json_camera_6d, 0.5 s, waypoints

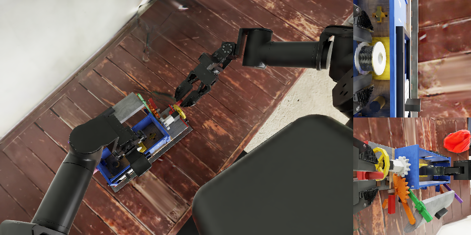R 17 -61 867, -66 67 34, -64 -74 21, 14. L -165 111 855, -1 27 96, -77 61 -18, 54. Camera 953, 0 -27 -96
{"right": {"position": [0.017, -0.061, 0.867], "rotation": [-0.391, 0.079, -0.917, -0.643, -0.736, 0.211], "gripper": 0.014}, "left": {"position": [-0.165, 0.111, 0.855], "rotation": [0.637, 0.742, -0.208, -0.771, 0.611, -0.179], "gripper": 0.054}}

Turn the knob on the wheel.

{"right": {"position": [0.017, -0.061, 0.867], "rotation": [-0.391, 0.079, -0.917, -0.645, -0.735, 0.211], "gripper": 0.000}, "left": {"position": [-0.165, 0.111, 0.855], "rotation": [0.637, 0.741, -0.214, -0.771, 0.613, -0.172], "gripper": 0.073}}
